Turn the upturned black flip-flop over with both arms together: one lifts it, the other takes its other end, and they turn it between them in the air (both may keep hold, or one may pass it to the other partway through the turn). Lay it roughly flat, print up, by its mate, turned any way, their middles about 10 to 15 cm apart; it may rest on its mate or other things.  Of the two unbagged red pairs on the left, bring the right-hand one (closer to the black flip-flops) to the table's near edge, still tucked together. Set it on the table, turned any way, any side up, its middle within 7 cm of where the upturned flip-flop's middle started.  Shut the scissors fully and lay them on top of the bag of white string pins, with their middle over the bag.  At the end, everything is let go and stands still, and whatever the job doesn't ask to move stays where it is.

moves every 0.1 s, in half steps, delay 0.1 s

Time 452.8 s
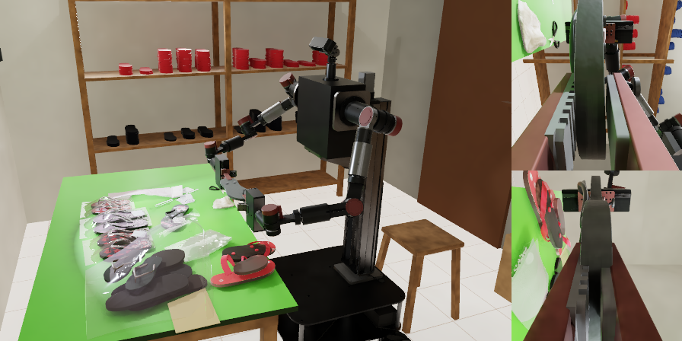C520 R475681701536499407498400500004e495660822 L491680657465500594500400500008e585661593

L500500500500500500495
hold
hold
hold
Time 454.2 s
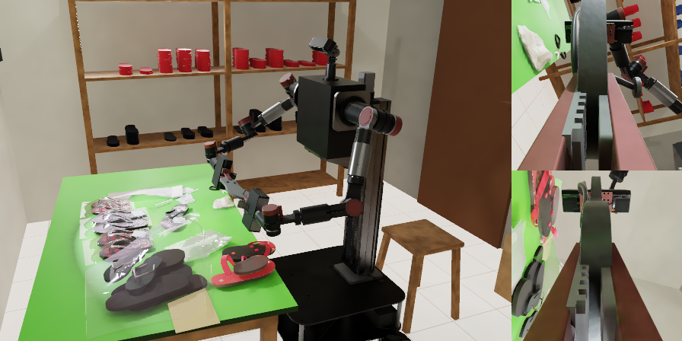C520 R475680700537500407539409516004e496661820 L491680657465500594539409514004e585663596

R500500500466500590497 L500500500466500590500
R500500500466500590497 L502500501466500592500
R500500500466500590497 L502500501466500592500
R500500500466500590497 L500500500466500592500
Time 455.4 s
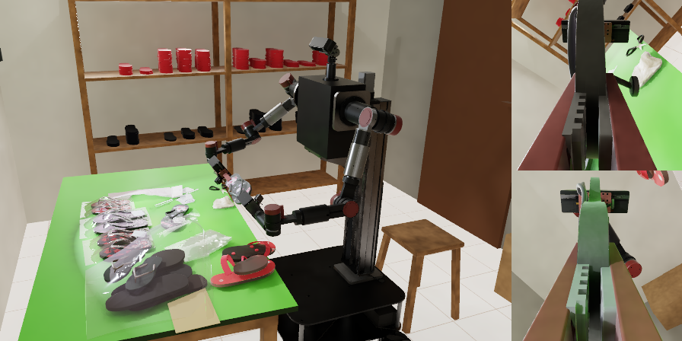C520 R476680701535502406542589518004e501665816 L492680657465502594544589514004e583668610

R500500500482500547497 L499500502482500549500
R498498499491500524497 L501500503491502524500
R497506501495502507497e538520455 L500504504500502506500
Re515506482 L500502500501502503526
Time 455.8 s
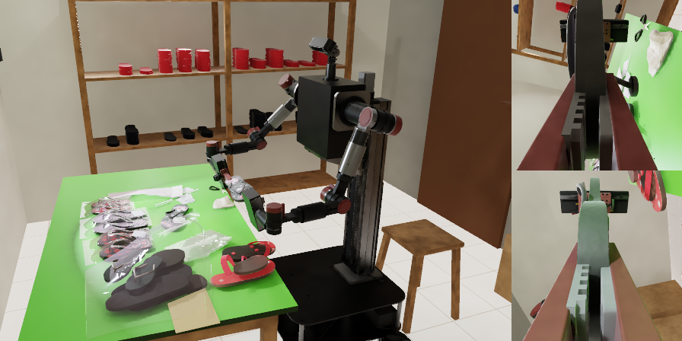C520 R476680701534502406524597511004e507669809 L492680658465503594525597507005e580670620

L500500500501502503526
L500500500501500503518
L498500499501500503506
hold
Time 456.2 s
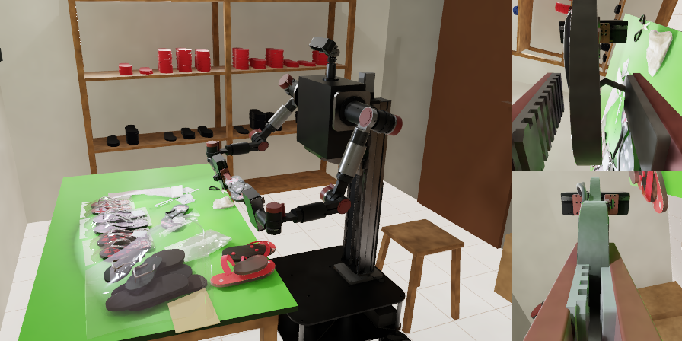C520 R476680701534502406524596511004e509670807 L492681658465503594525597506030e580670620

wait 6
R500500500500500500497 L501500498500500500500
L501500496
R498502499 L504500491
R496502500502502501497 L506500485
R491504501501504503497 L508500479500500500505
R486508503503504503497 L509500476500500500505
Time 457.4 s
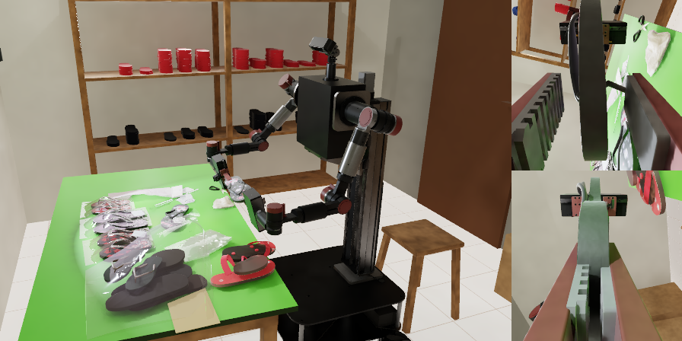C520 R475680701533503406523597511004e509670807 L494681656465503594525597506033e580670618

R480510503505506504497 L510500474
R476510502506508507497 L511500476
R475512504506508507497 L512504479496494499505
R473512503504508506497 L514506480494490498505
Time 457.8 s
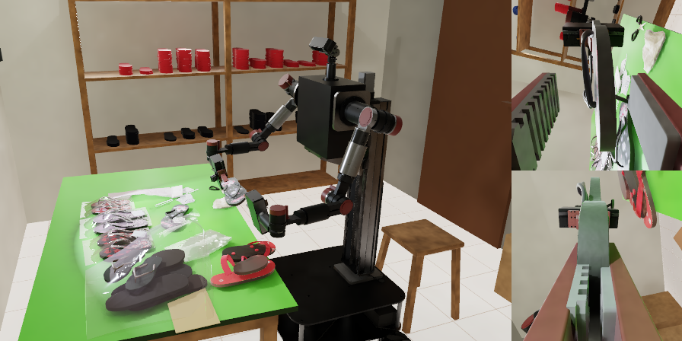C520 R471682701528508404520597514004e509670807 L496680651464504593525597505037e583670617

R473512503504508506497 L519510484493488495505
R475512504506508507497 L520512486489484494500
R473512503506508507497 L522514487488482493505
R473512505506508507497 L523516489488480493500
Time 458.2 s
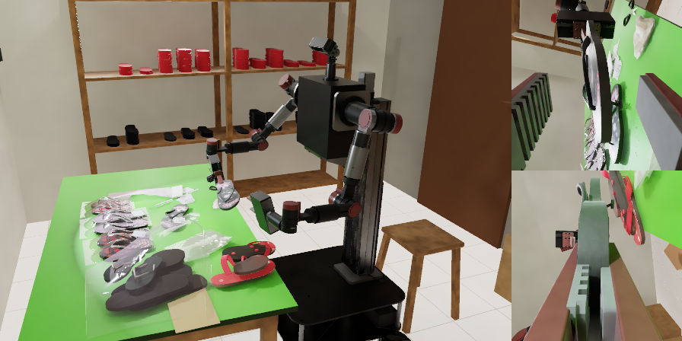C520 R465685702521513403516597516004e509670809 L500682647454513588529596501044e591674621

R473512505506510507497 L523516489488480493505
R473512503506510507497 L523516489488480493500
R475514504507508505497 L523516489486480493500
R475512504505508504497 L523516489486480493500
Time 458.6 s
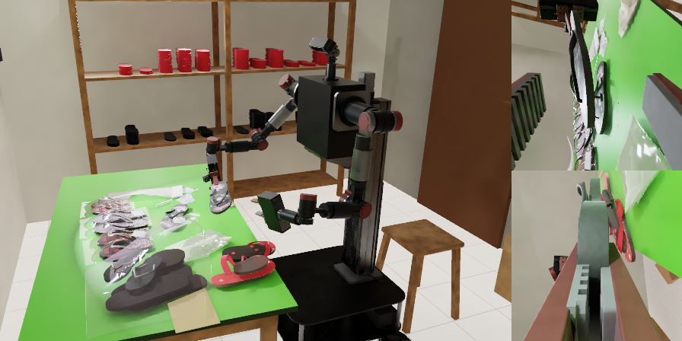C520 R460687702514518403513597520004e509670810 L504686645442524578534594496049e603678627

R473512503504508506497 L523514489488480493506e557508530
R473512503506508507497e492496516 L523514489488480493506e555506529
R475514504506508507497e491496518 L525516490486480493505
R473512505506508507497 L525516490486478493500
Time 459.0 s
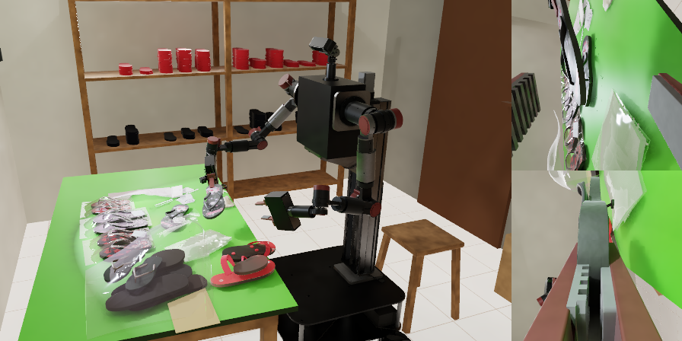C520 R454690703507522403510597523004e508669811 L509688642432534565539592493055e613679635

R473512505506508507497 L523514489488478493505
R473512503506510507497 L523514489488480493500
R475512504506510507497 L523514489488480491500
R475510504506508507497 L523514489488480491500
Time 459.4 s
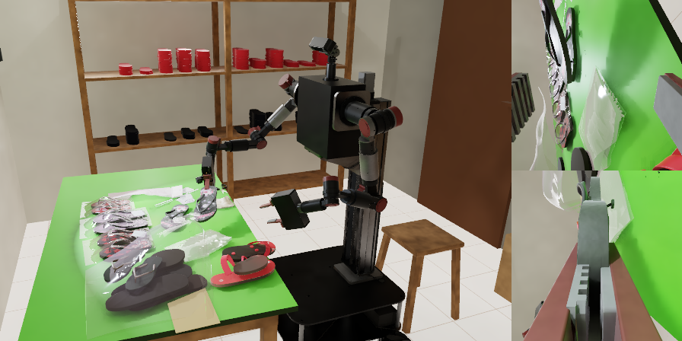C520 R449692703500526404506596526004e507669813 L513691640425544550546589491060e620678646

R475512504505508504497 L525514490486480493506
R475514504505508504497e491494512 L525516490486480493506
R482516504505506504497e489494513 L523516489488480493505
R484516503503504503497 L523514489488480493500
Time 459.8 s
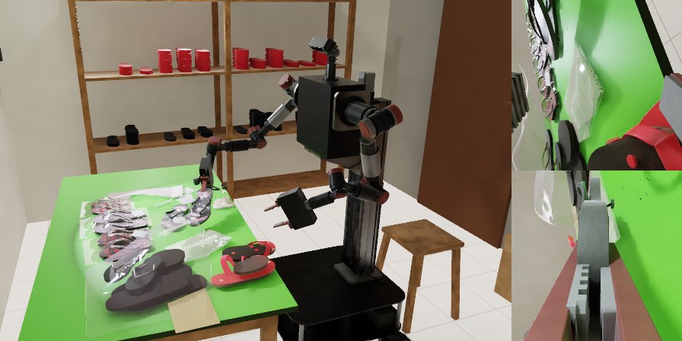C520 R444696704494531405505595530004e507669814 L518694637422552534552585489067e624675659

R491518501 L523514489488480493500
R496520500 L523512489488480491500
R498516499 L520510492491482495500
R497512501 L515510495493486495500
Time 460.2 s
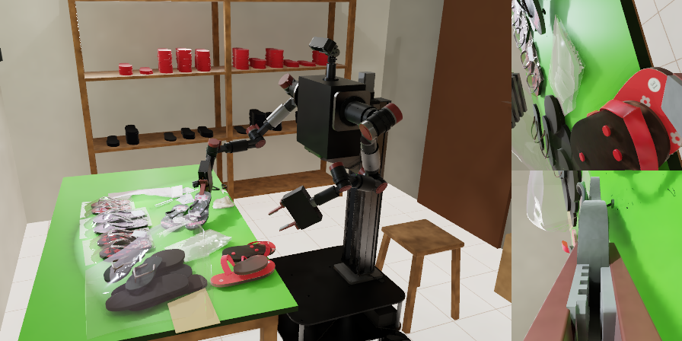C520 R444700704493531405505595531004e505667816 L522697635420558518557582490068e627670672

R497508503 L512508496495492496500e520488516
R497506501 L508504496496494499500e527496497
R498504499499500502515 L504504500
R498502499497500501515
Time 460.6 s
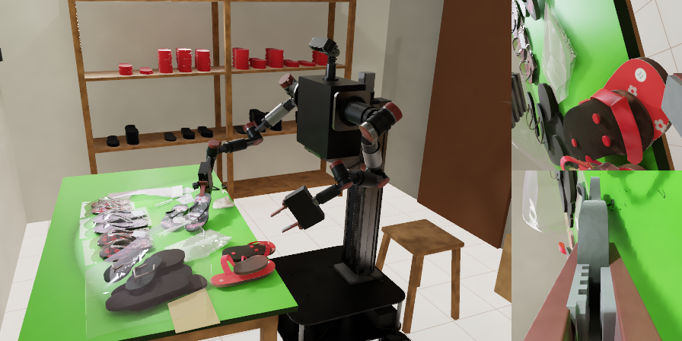C520 R443701704492532406505595532009e502666819 L524698635421560513559580490068e629667676

R497500501497500501509
hold
hold
hold
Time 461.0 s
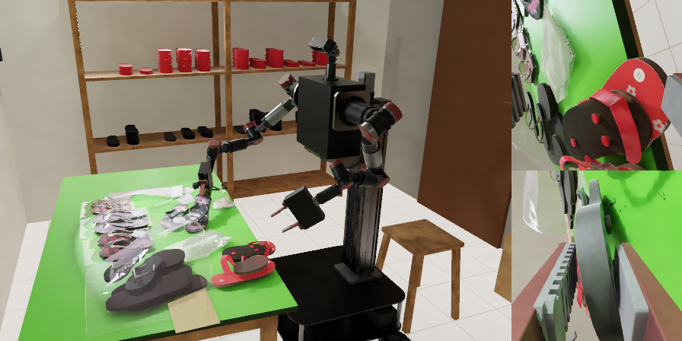C520 R443701704492532406505595531018e502666819 L524698635421560513559580490068e629667677

R501496498500498500511
R500490496502498501511
R500498496508500501516
R500508496513500499512 Le516508480
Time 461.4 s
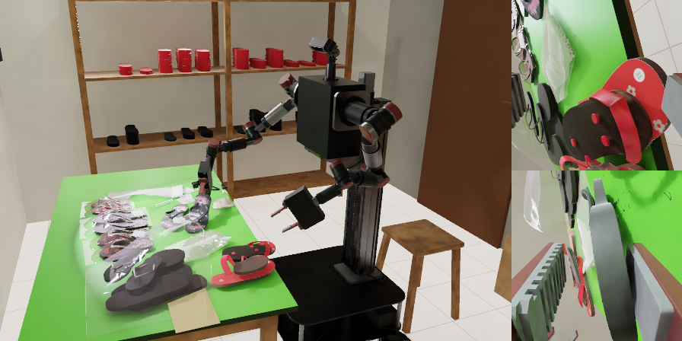C520 R443700704492534406505594534036e501665819 L524698635421560513559580490068e630667676

R499514497515500499516 Le519508477
R499514497517500500511
R499516497517500500516
R498516495517500500512
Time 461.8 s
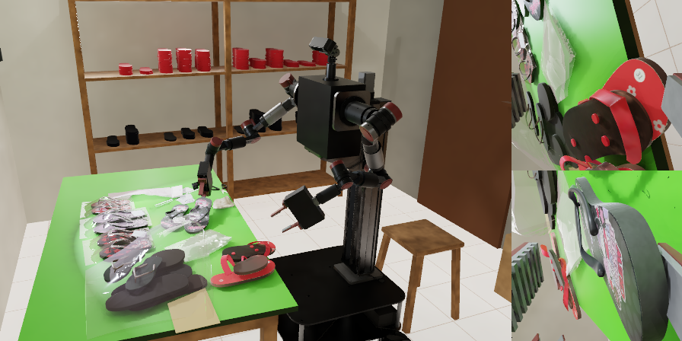C520 R442704703492546411506589545058e498663818 L524698635421560512559580490068e632668674

R500520496517500500511
R501520498517498500507 Le513506483
R500518506513500500500e485488501 Le513506483
R500514513508500501500
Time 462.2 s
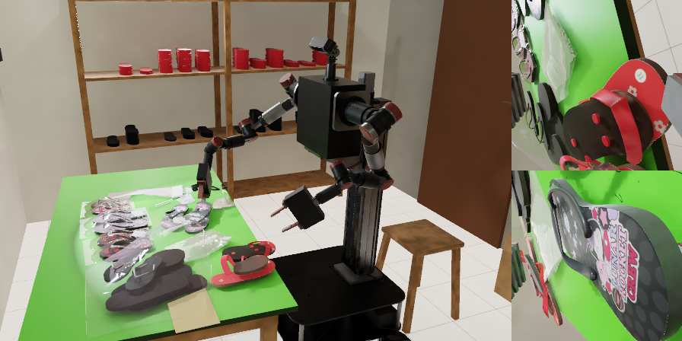C520 R443708703493556417506583555069e496661818 L524698635421559512559580490068e633668673

R500510522
R501502526
R500500528
R501500526
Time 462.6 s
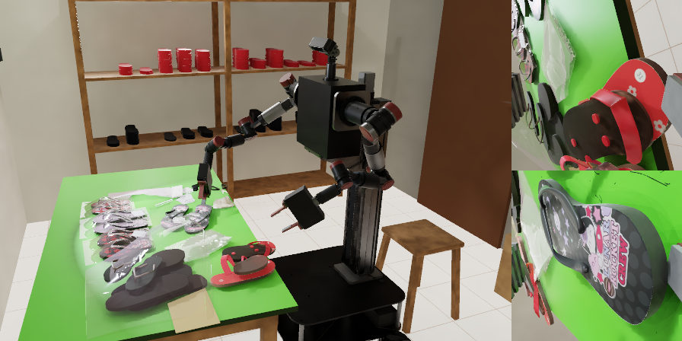C520 R443709708493557418505582557069e495660821 L524698635421559512559580490068e633668673

R501498515
R501496513
R503492516
R501494513
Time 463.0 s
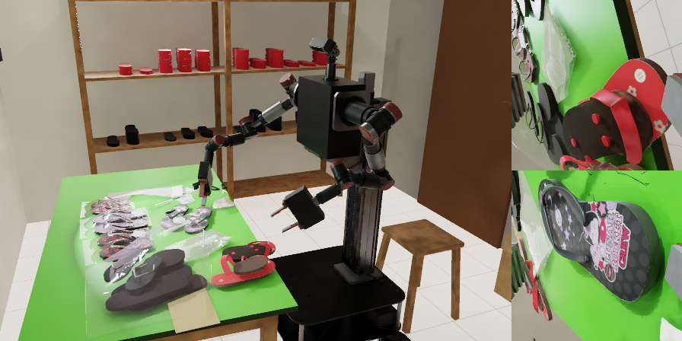C520 R443708711493557418505582557069e496660824 L524698635421559512559580490068e633668673

R501490509
R500486506 Le505504491
R499486508 Le505504491
R500490506
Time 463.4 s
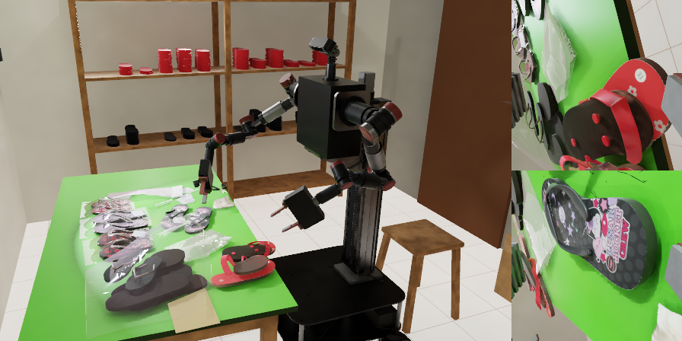C520 R443705713493557418505582557069e496660826 L524698635421559512559580491068e634669672

R500490504
R501490503
R500490504
R499490504
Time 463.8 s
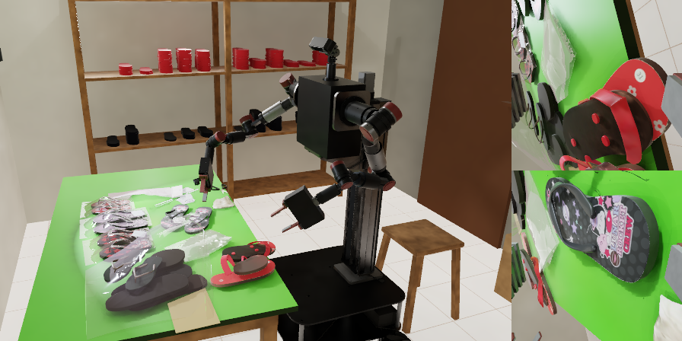C520 R444704714493557418505582557069e496660827 L524698635421559512559580491068e634669672

R499492504
R499492502
R499496502
R499496502
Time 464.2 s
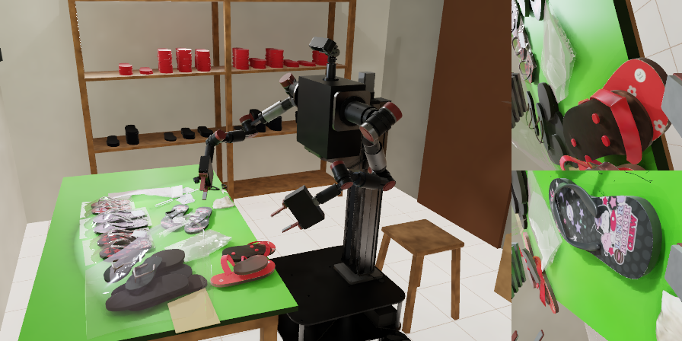C520 R443702714493557418505582557069e496659828 L524698635421559512559580490068e634669672

R501496503
R501494503
R499494502
R499494502
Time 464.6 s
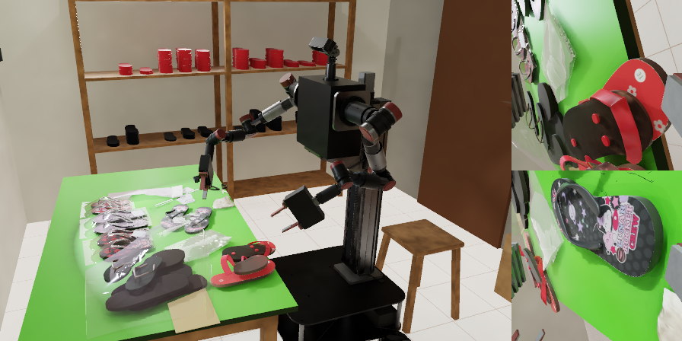C520 R444701715493557418505582557069e495659829 L524698635421559512559580490068e634669672

R499494502
R501494503
R501494503
R499494502
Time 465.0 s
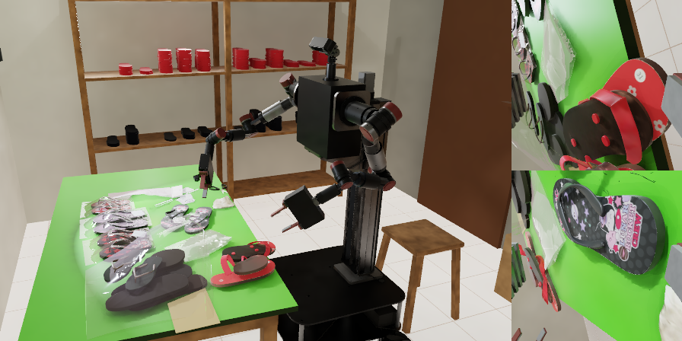C520 R444700715493557418505582557069e495659829 L524698635421559512559580490068e634669672

R499494502
R499494502
hold
hold
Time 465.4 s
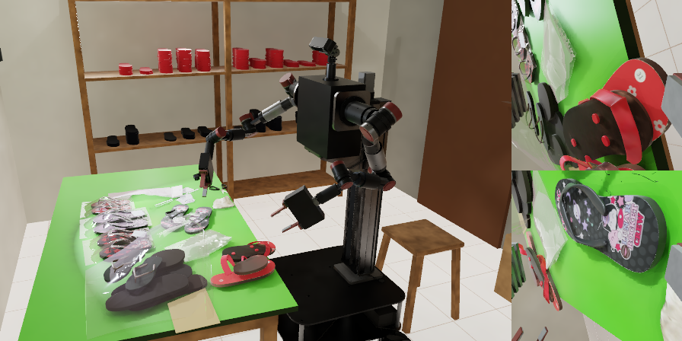C520 R444699715493557418505582557069e495658829 L524698635421559512559580490068e634669672

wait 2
L501502498e500502496
L502506494501498496500e504504491
L505514491500494494500e507504488
L509522486499492491500e514504484
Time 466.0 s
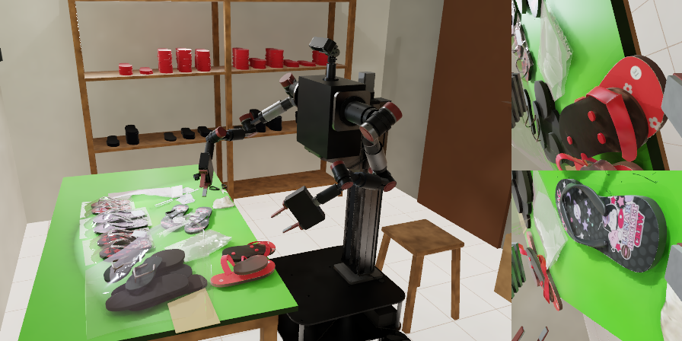C520 R444699716493557418505582557069e495658830 L524698633421561510560579492068e636669670

L509526482502488490500e517506477
L510528480500486489500e521506472
L510530478498486489500e525506469
L509530476497486490500e524506464
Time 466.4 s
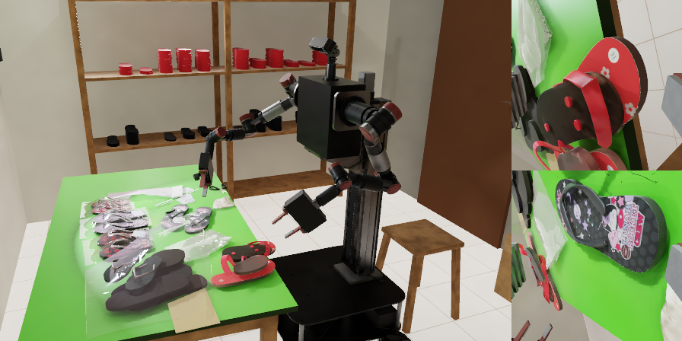C520 R444699716493557418505582557069e495658830 L526704629426567503567574500068e640670665

L509526476496484492500e527504463
L508522479496484494500e527502461
L505516481495484496500e529502457
L504510484494486500500e528500455
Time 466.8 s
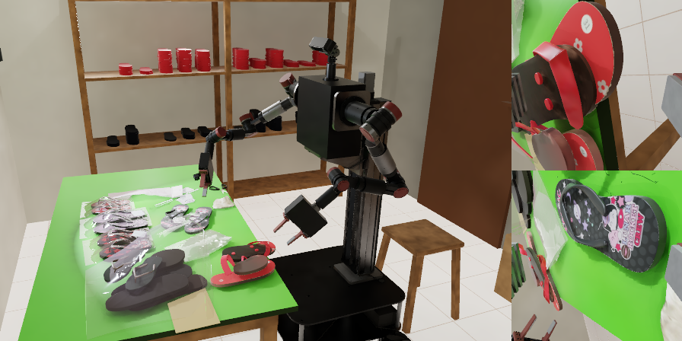C520 R444699716493557418505582557069e495658830 L527709624429570492569572508068e645671657

L501506492495488502500e529498455
L499504497496490505500e526498454
L496498505495492507500e525496456
L496494511495496509500e522494457
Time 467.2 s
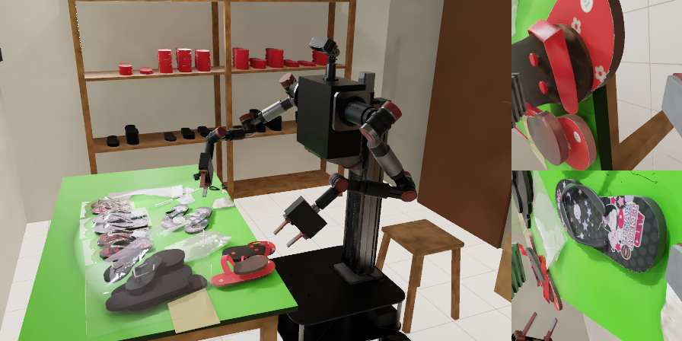C520 R444699716493557418505582557069e495658830 L527709623427567484566574512068e651670648

L496492518496498509500e522494459
L495492524498500510500e518494462
L496492528500502511500e517492466
L500492530501504509500e516492468
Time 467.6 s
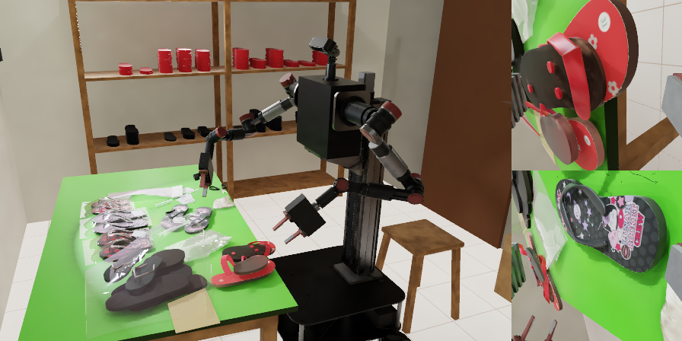C520 R444699716493557418505582557069e495658830 L525707628422561482559580512068e654669640

L500492530502504507500e512494473
L499494525502504507500e508496478
L501496520500502504500e508496484
L502500511e504498491
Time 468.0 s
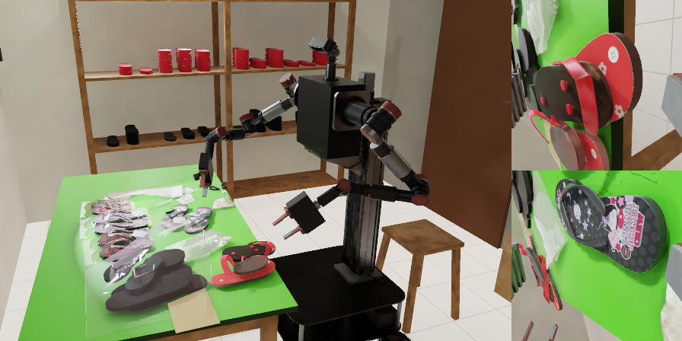C520 R444699716493557418505582557069e495658830 L525705634419557485555582512068e656668635

L500502504e503498497
hold
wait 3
R501502503501502498500 L500504500499498502500
R502502507501502496500 L498506499499496502500
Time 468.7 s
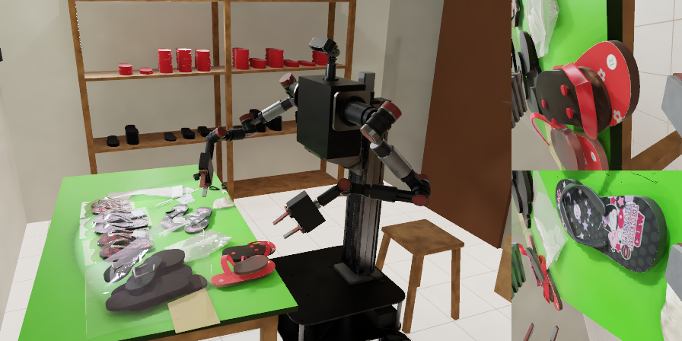C520 R444699716493557418506582557069e495658830 L525706635419556485555583512068e657668637

R503500514504504495500 L497512497499490504500
R503500520505508491500 L495518496498484506500
R502502524505510491500 L494524498495480507500
R504504529508512490500 L493524497495476507500
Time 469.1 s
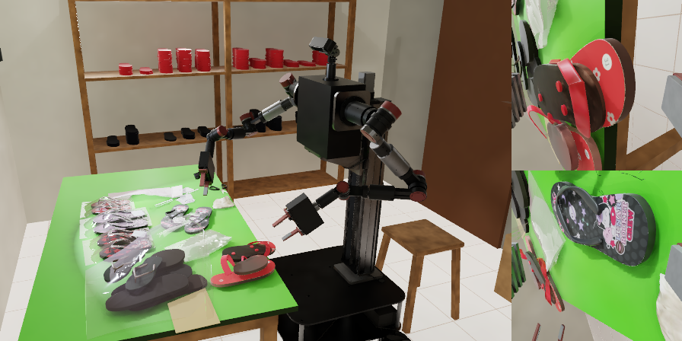C520 R444699719492560420513580559069e496658832 L524709634419552475550585516068e656667647

R502502518505506493500 L498516499499486504500
R502502518504506495496 L496514499499486504500
R504502525505510491500 L493522495495480507500
R502502518505506493500 L494516498496488505500
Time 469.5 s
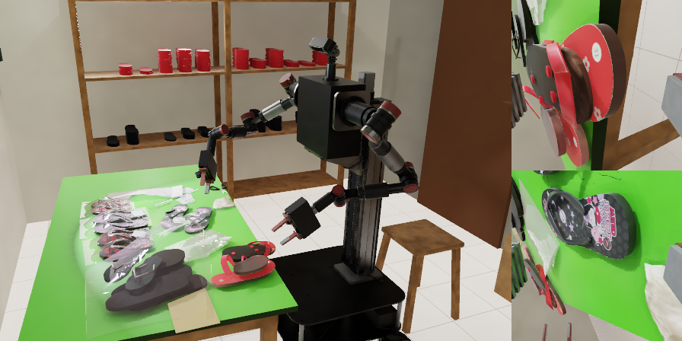C520 R445699724491564423522576561066e496658835 L522713633421548463543588522068e653666661

R502502518505506493500 L494514498495488502500
R504502525505510491500 L491518495496480505500
R501500520505508493500 L493512497496486505500
R503502516505506493500 L491506495493492506492
